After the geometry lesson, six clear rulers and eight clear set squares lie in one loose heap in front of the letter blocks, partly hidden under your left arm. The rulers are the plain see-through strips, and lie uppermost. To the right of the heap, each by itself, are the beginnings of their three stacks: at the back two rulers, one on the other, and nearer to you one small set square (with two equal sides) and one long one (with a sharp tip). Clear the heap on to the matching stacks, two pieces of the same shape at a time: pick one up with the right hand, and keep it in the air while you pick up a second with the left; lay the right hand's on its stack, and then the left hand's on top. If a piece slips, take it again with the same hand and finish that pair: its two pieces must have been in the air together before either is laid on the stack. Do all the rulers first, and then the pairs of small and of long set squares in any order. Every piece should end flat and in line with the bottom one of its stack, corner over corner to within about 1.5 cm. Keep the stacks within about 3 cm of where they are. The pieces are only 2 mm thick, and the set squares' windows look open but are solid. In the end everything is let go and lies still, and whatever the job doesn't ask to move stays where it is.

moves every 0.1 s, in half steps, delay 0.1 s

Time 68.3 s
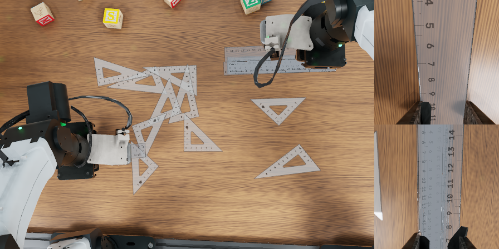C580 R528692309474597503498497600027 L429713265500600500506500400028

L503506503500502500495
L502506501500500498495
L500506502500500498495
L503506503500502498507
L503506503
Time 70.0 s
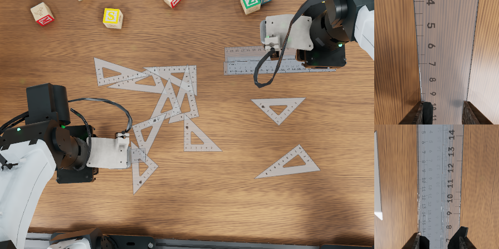C580 R528692309474597503498497600027 L429711263501600496506496400027

L496412528511500502500
L496412526509500502500
L497440523508500500500
L497466521508500500500
R502522501 L499482515
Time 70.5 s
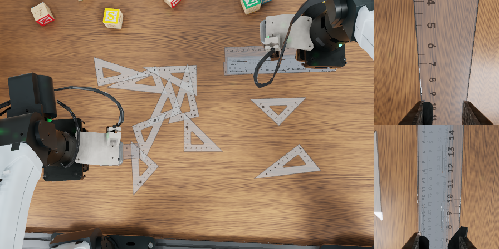C580 R528692310474597503498497600027 L429699265500600498506498400027

R502544501500502502500 L499484513
R504562499 L499484513
R505574485492502502500 L499484513
R504566481490500500500 L499484513
R502552481492500500500 L500486510
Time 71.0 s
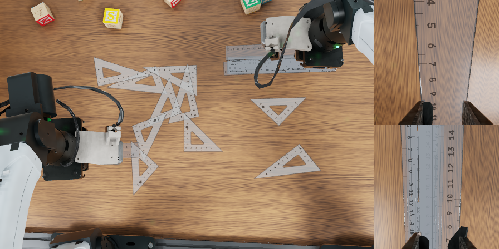C580 R528699312474596505499495600027 L429698265500600499506499400027

R499534486 L499490506
R501524485 L501494504
R500520484 L500496502
R500518484
R500518484
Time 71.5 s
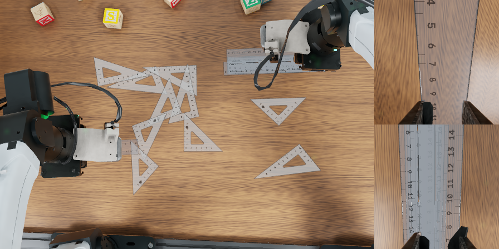C580 R529703311474596504499496600027 L429697266500600500506500400027

R499518486
R499512488496500501514
R498506492499500502513
R497496497499500502507
R497486497
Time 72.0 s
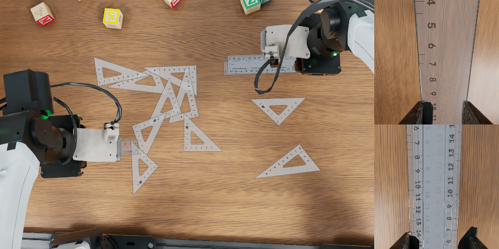C580 R529705310474597502499497600040 L429697266501600500505500400027

R498464499 L526500512
R499444502 L551498523
R505426488505500497500 L590498541
R512412481513502493500 L615502551496496501500
R531420439513504485520 L633504559496492501500
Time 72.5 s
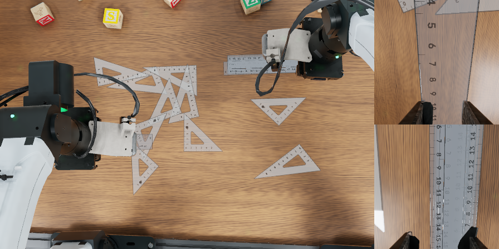C580 R530702306475597497499503600040 L438695271501600502500502400027

R549442402511506477520 L640504562497486503500
R561472377506508472523 L642504563499484504500
R564488372503508470514 L643506565499484504500
R556492388504508472507 L641506565499486506500
R550492408507508476500 L641508565499486506500
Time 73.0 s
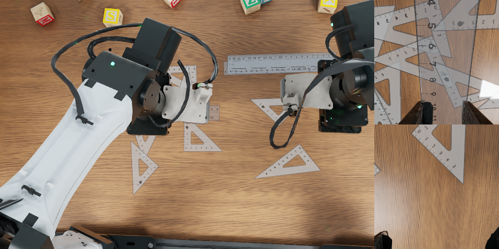C580 R541695281489599500502500600073 L472693287502600501498501400027

R538490434506506480500 L638510564499488506500
R531490449504506483500 L640512564499490506500
R518490473505504486500 L640514564500492508500
R511490487504504491500 L642516563500494508500
R507490494504502493500 L626518555502494508500
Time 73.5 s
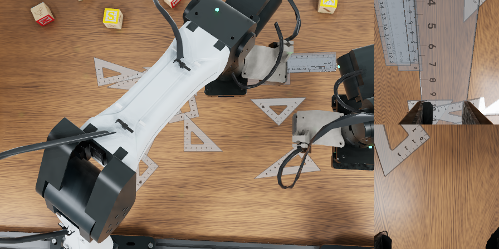C580 R545695272497600501504499600073 L500692300502600500499500400027

R505488497505502495500 L610522548502494508500
R503488495505502495500 L580522535502496508500
R503488495 L562526529503496505500
R501490498 L534528513502496508500
R504496499 L517530504502498508500
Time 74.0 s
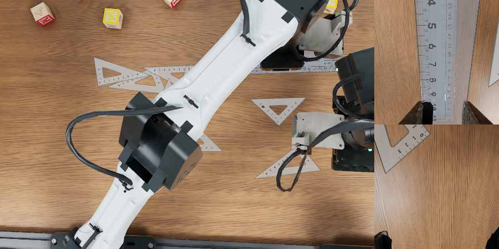C580 R546694271499600503504498600073 L519690309502600500500500400027

L508530498500498508500
L505530495500500508500
L505530495500500508500
L505532495500500510500
L503532493498500509500
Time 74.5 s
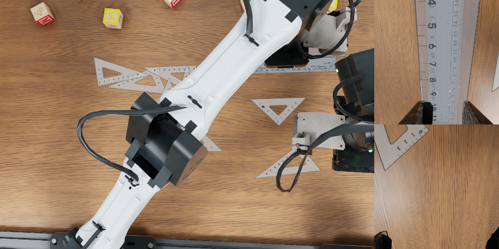C580 R546694271500600503505497600073 L520691309502600501501501400027

L501526498499500506500
L498510500
hold
hold
hold
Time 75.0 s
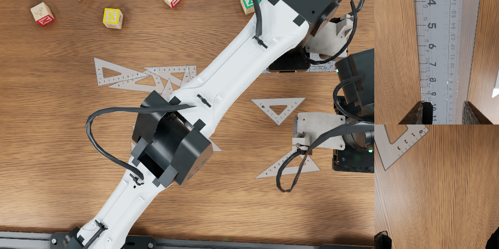C580 R546694271500600503505497600073 L520695308498600500501500400027

L500494500
L500492500
L502492501
L500492500
L502492500
L502492500
L502490501
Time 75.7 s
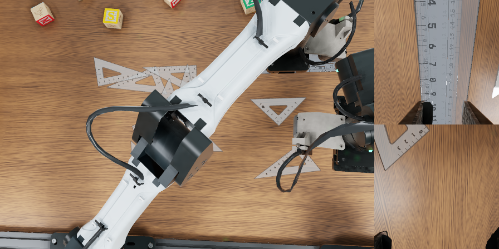C580 R546694271500600503505497600073 L520696308497600499501499400027

L502490501
L502492501
L503492503
L502492501
L502492501
L502492501
L503492503
L502492501
L504512501
L506534501
L501552494
L495560487493498506500
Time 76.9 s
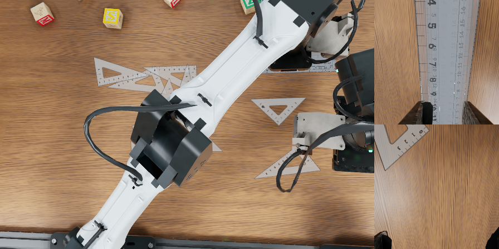C580 R546694271500600503505497600073 L522697310500600502501502400027

L492552485493498506500
L495544487495498503500
L493536487495500505500
L493522487495500505500
L493514489
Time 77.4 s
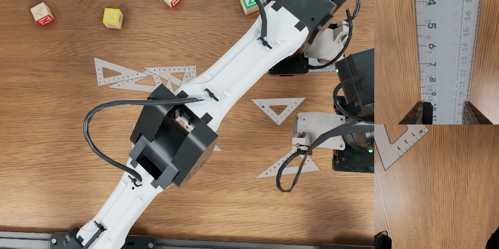C580 R546694271500600503505497600073 L522704310499600501501501400027

L493514489
L493514489
L493514489
L494510491497500503514
L497506495498500500513
L498496499500500500507
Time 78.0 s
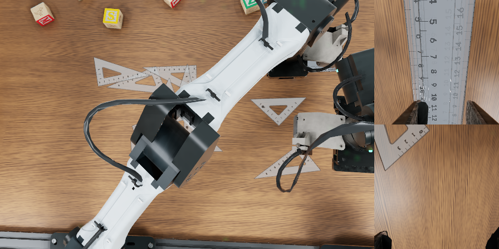C580 R546694271500600503505497600073 L521706308497600500501500400036

L500484500
L494462493
L489442488
L464444494501484498509
L441462502501470498509
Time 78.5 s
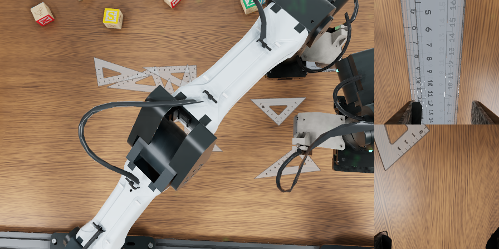C580 R546694271500600503505497600073 L520702307498600500502500400042

R473500500500508502500 L403486515498446499520
R449500500500516502500 L373500526496426499516
R410500503499530502500 L348500534496410499517
R387498508499544502500 L343494533497404497511
R364496518500556502500 L346490528499402496505
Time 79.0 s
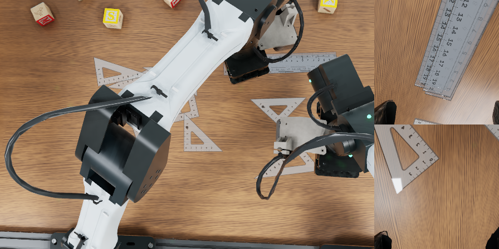C580 R537694269500600502507498600073 L498698309497600499539500408071

R355492520505566503500 L348492526499402494500
R351494521504570501500 L367496521497412495500
R350494519504572501500 L385498519497422495500
R351496521504574501500 L419500513499440494500
R352496518504574501500 L441502510499454494500
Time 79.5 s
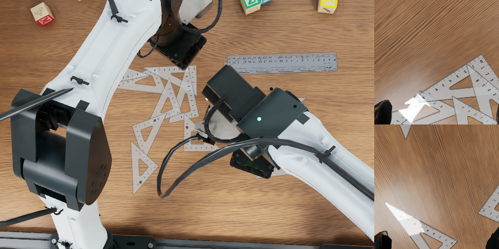C580 R506694270499600501536499593073 L470696314498600499583501444074

R369498519504566501500 L468500505499472496500
R385500519504560501500 L484502504499484496500
R414500518504548501500 L494502501499492496500
R432500518506538501500 L494502501499494496500
R458502514506526499500 L494500501
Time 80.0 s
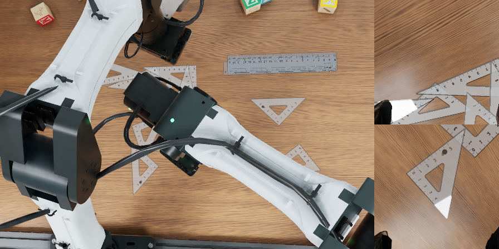C580 R483694270499600501563500578073 L465696315499600499590500456074

R475502514506518499500 L494500501
R487504513506512499500 L494500501
R489504515506508499500 L494500501
R489504515506506499500
R489504515506504499500
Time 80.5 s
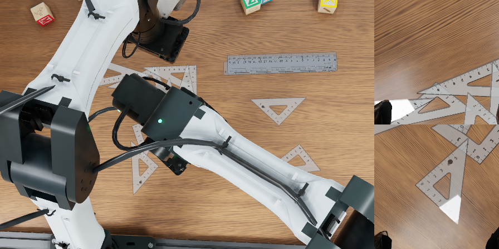C580 R480694270499600501569500572073 L464696315500600499591499458074

R491504512506502499500
R496502507
R497500503
hold
hold
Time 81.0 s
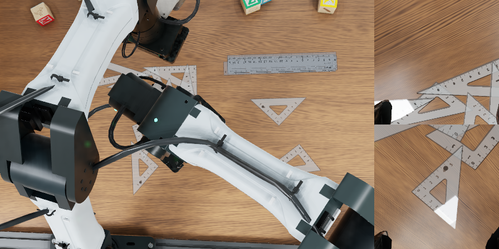C580 R480694272500600503570497571073 L464696315501600499591499458074

hold
hold
R500528500
R500554500
R507574494
R519586485494502491500
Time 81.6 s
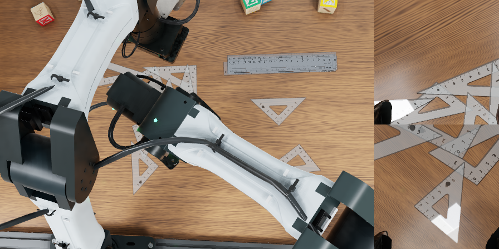C580 R477697274497600506570498571073 L464696315501600499591499458074

R520578487494502491500
R518566490494500493500
R518550490495500495500
R518540490
R516528490
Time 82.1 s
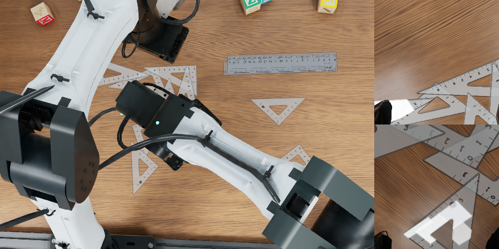C580 R478709273499600504570498571073 L464696315501600499591499458074

R516522490
R516518490497500497495
R516516490497500497495
R516516490497500497495
R516514490497500497495
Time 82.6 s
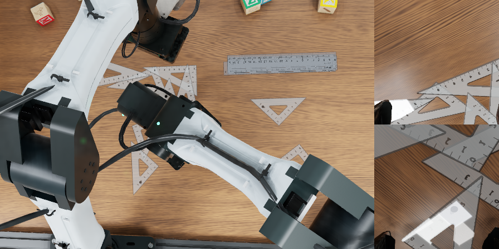C580 R478710273499600504570497571068 L464696315501600499591499458074

R513510493497500497495
R505504497498500499495
R502500500500500500495
R502500500500500500495
R502500500500500500495
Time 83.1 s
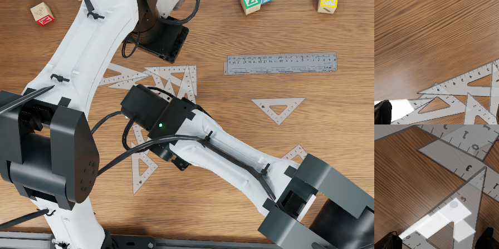C580 R479712272501600503570497571059 L464696315501600499591499458074

R500500500500500500495
R500498502500500500495
R500498502500500500495
R500498502500500502495
R499498502500500502495
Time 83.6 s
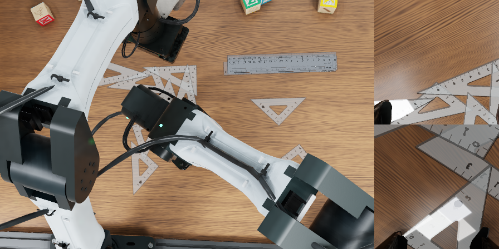C580 R480712272501600503570497571054 L464696315501600499591499458074

R497492503500500500507
R495484503
R495472503
R491460506
R486436510
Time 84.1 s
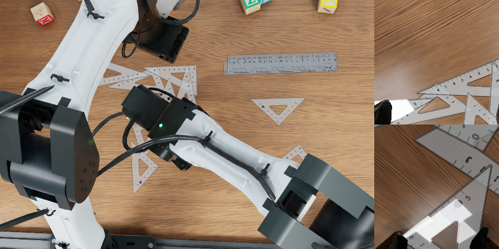C580 R481712271503600502570497571054 L464696315501600499591499458074

R482414510504500507500
R498404519506488509500
R514398525507476513500
R559414540507448513500
R600436557506426509500
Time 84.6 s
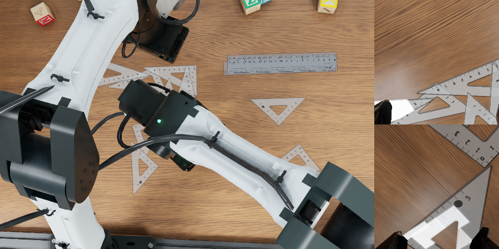C580 R484701271504600501566497575054 L464696315501600499591499458074

R637468556503412503500 L496500474500494500500
R644490554502404501500 L492502447500488500500
R626496544502408501500 L486498405498478500500
R605494537504414501500 L487496382500470500500
R572488528505426503500 L484496364500462500500
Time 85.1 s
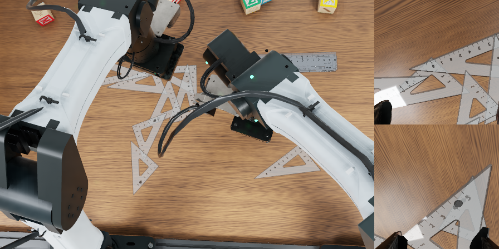C580 R512699283503600501529498596054 L461697304501600499594499465074

R552486521503438503500 L486498355500458500500
R526484512503456503500 L487502351498456500500
R510484506503472505500 L487504351498456500500
R498484500503484505500 L488506371498460500500
R496484501503492505500 L490506389496464501500
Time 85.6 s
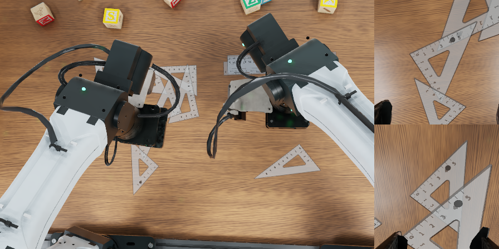C580 R521699286503600501500499600054 L457695273502600501599498489074

R496482501503496505500 L493508417495470503500
R496482501503496505500 L494508432493476504500
R496486501503498505500 L497508460493484504500
R498492500 L496508476493492504500
L499508486493496506500
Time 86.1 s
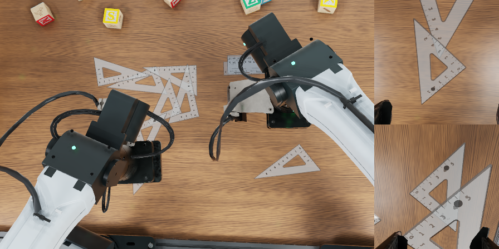C580 R521697286501600503497497600054 L456695260503600503600497505074

L499508486493500506500
L499508488493502506500
L497508488493502506500
L496506491495502505500
L496506493495502503500
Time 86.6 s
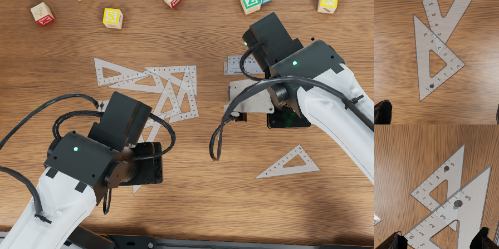C580 R521697286500600503497497600054 L456695259502600502600497507074

L497506497
L498504499
hold
hold
hold
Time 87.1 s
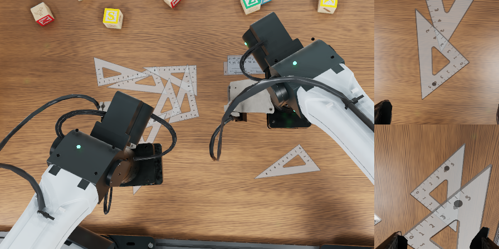C580 R521697286500600503497497600054 L456696258501600500600499506074

L502526501
L504554501
L504568499
L504566499
L502554501
L502548501
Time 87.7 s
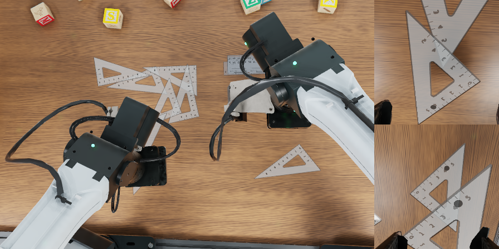C580 R521697286500600503497497600054 L456707258501600499600500506074

L502534501
L503526503
L503514505
L503506505
L503504505
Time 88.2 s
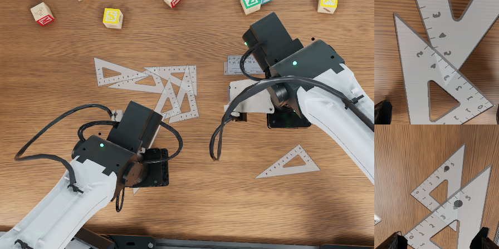C580 R521697286500600503497497600054 L455713257500600498600500506074

L503504505
L503504505502500500495
L503504505502500500495
L503504503502500500495
L503504503502500500495
L502504501502500500495
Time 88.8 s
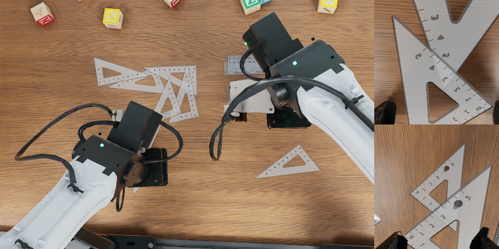C580 R521697286500600503497497600054 L456713258500600499600500506068

L502500501502500500495
L502500500500500500495
L500500500500500500495
L500500500500498500495
L500500500500500500495
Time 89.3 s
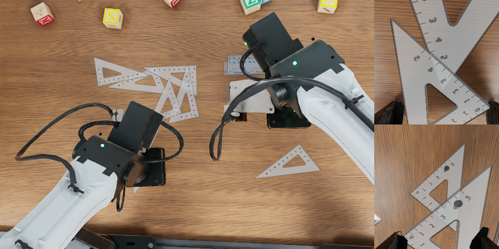C580 R521697286500600503497497600054 L456713258500600499600500506059

L500500500500500500495
L500500500500500500495
L502500500500500500495
L500500500500498500495
L500500500500498500495
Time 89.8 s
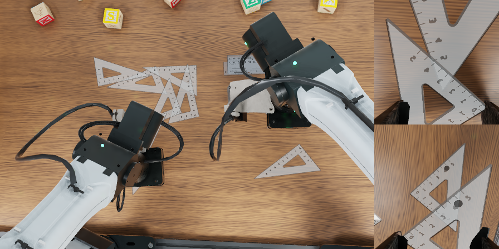C580 R521697286500600503497497600054 L456713258500600500600500506053

L500500500500500500507
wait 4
L500492500
L502486500
L503472503
L503460503
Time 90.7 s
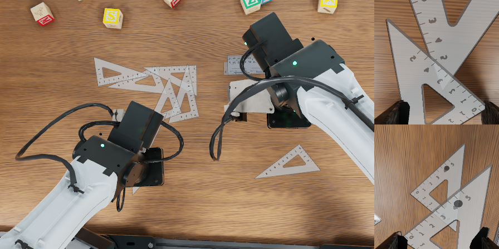C580 R521697286500600503497497600054 L455713257500600498600500505053

L508436517507498496500
L516416531513498493500
L521410536515506492500
L522412534515514492500
L530428532513538493500
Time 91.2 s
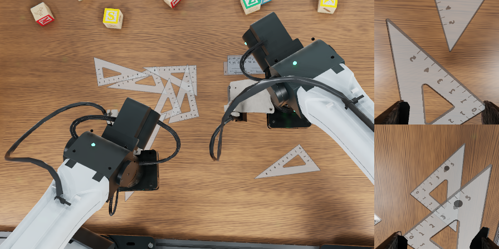C580 R521697286500600503497497600054 L455703255498600495600502505053

L537442534510560491500
R496522501 L543464535508578492500
R494544501500502502500 L545480533507586494500
R496558499 L543488527505580495500
R499566494494502499500 L542488529506572492500
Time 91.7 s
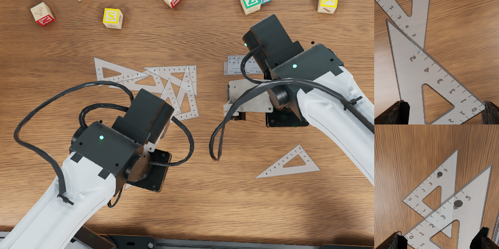C580 R520699288498600506497494600054 L460698258498600495595500467053

R500562492491502498500 L536484531508556492500
R500552490491502498500 L531482528508544492500
R500536490491502498500 L524480525506528492500
R498524492494502499500 L522480524508518492500
R498520492494502499500 L520480522508510492500
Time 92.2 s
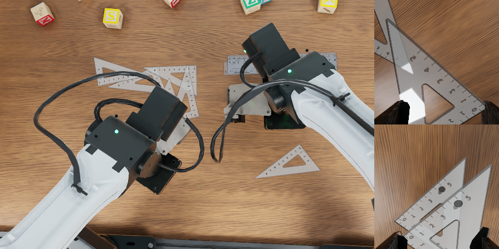C580 R520707288499600506497494600054 L463699259497600495581499442053

R498518492494502499500 L520480522508506492500
R498516492494502499500 L517480521506506492500
R498516492494502499500 L517480521508504492500
R499514494494502499514 L514484517506504492500
R499508496496502499513 L510490508
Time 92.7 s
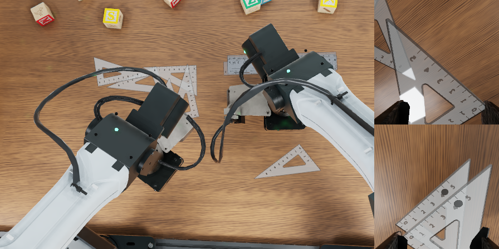C580 R520708287499600504498496600057 L464697261499600497579499439053

R498496499498502500507 L505492505
R497484503 L505494503
R497464503 L504496501
R495444505 L502496501
R504420524507504503507 L502496500
